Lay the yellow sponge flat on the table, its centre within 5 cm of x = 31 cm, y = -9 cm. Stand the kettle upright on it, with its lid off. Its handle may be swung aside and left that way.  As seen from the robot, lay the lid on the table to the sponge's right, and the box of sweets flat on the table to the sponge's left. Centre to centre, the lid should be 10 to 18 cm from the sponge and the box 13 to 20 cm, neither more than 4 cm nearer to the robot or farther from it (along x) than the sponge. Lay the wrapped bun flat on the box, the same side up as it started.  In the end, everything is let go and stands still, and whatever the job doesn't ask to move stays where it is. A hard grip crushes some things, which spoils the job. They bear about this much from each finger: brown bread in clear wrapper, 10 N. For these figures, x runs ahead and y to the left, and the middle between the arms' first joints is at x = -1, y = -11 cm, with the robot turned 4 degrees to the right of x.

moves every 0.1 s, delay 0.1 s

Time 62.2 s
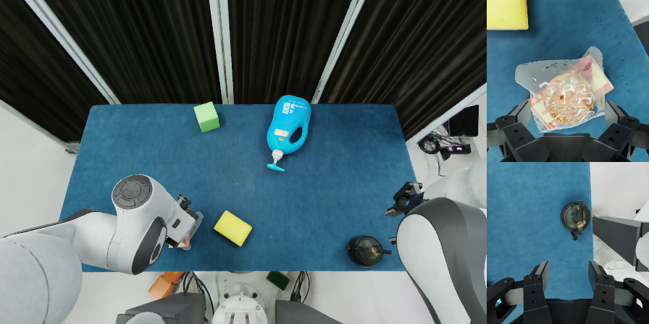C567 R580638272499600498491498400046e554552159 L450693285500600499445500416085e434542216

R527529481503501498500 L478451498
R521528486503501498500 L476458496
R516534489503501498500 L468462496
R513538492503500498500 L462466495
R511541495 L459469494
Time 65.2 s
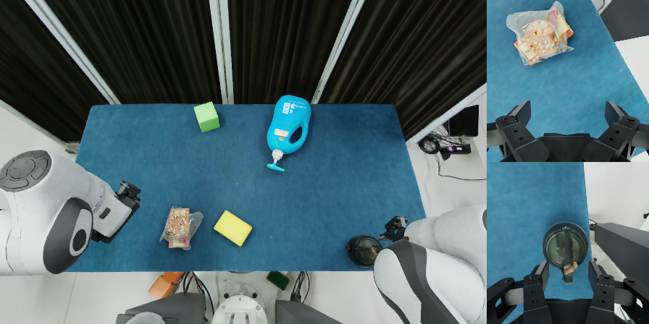C567 R589673265500600500487500401046e555547171 L424667285500600500445500416085e428546181

R500498501 L501503499
R500498501 L501503499
L500503500
L500502500
hold
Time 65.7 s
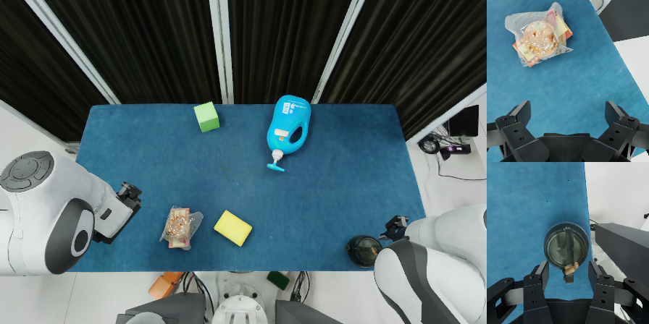C567 R590672265500600500487500401046e555547171 L424668284500600500445500417085e429546181

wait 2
L500501502
L500501502
L500501502
L500501502
L500501502
R500506500 L500501502
R500511500
R501515500
R501519500
R501520499
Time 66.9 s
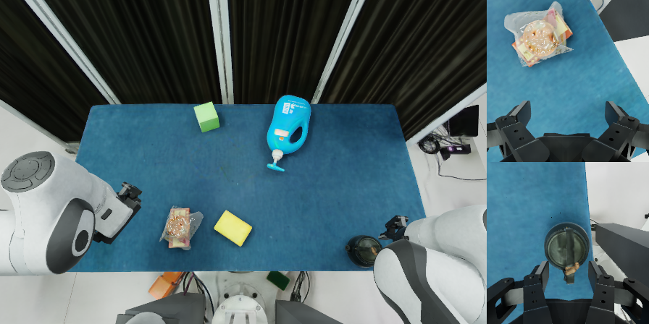C567 R590673265500600500487500401046e555546171 L424668284500600500445500417085e429546182

R501520499
R502519499
R502518500
R501514499
R500511497
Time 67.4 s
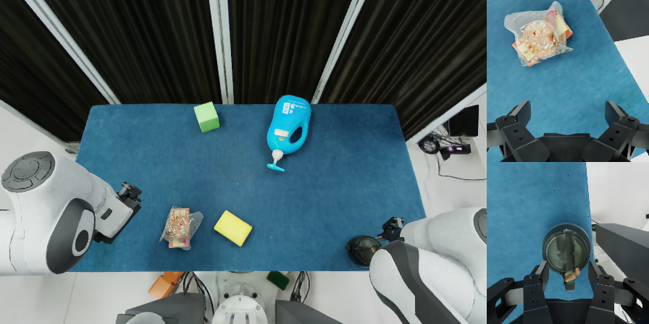C567 R590677265500600500487500401046e557545176 L424668284500600500445500417085e429546182

R500509498
R500507498
R500507499
R500507499
R500507499
R500507499
R501506499500500500460
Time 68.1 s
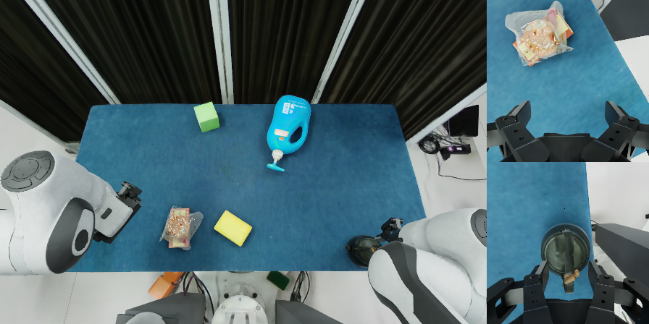C567 R590678265500600500487500401046e557544177 L424668285500600500445500417085e429546182

R501505499500500500460
R501503499500500500460
R501501500500500500469
R501499500500500500483
R501499500500500500489
